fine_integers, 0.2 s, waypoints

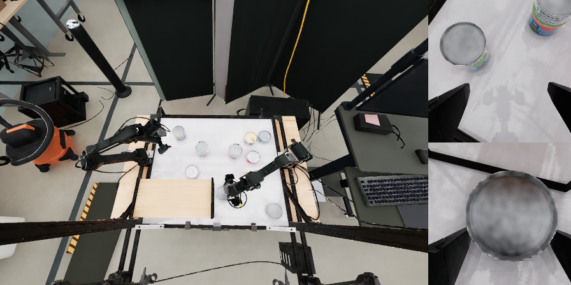R -186 -72 24, -15 50 -85, 96 27 0, 80. L 94 296 152, 25 -43 -86, -87 -49 -1, 79. Camera -305 -3 1023, 41 1 -91, 2 -100 -1
-18567,-7229,2375,-16068,-21250,-4503,7980,9411,29648,15153,24244,-14213,6610,7861

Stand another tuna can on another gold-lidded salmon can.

-18600,-7011,2353,-16056,-21181,-4597,7980,9388,29625,15080,24141,-14254,6649,7980
